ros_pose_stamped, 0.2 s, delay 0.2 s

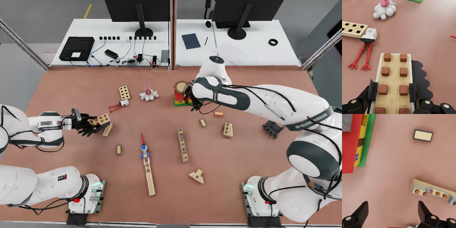R 465 -101 237, -8 25 -96, -88 -47 -4, 83. L 401 528 104, 36 -61 -70, -85 -53 4, 71. Camera 1 -1 1046, 44 1 -90, 1 -100 -1
right_pose: {position: {x: 0.4647, y: -0.1009, z: 0.2368}, orientation: {x: -0.851, y: 0.508, z: 0.101, w: 0.086}}
right_gripper: {position: 0.0831}
left_pose: {position: {x: 0.4009, y: 0.5285, z: 0.1042}, orientation: {x: 0.812, y: -0.439, z: 0.328, w: 0.201}}
left_gripper: {position: 0.0710}

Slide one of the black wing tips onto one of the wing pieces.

right_pose: {position: {x: 0.4643, y: -0.1010, z: 0.2374}, orientation: {x: -0.851, y: 0.508, z: 0.101, w: 0.086}}
right_gripper: {position: 0.0837}
left_pose: {position: {x: 0.3928, y: 0.6632, z: 0.0615}, orientation: {x: 0.800, y: -0.447, z: 0.341, w: 0.208}}
left_gripper: {position: 0.0314}
